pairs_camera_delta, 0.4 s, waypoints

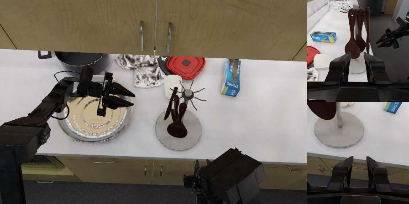R 181 221 963, 5 -51 86, 99 -9 -11, 28. L -76 -9 882, 97 18 16, -9 87 -48, 29. Camera 1021, 2 -47 -88

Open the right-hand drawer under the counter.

R: position x=+43 y=+72 z=+118 rotation rx=-16.5 ry=-5.5 rz=+7.9 grip=+1 | L: position x=+0 y=+0 z=+0 rotation rx=+0.0 ry=+0.1 rz=+0.0 grip=-1
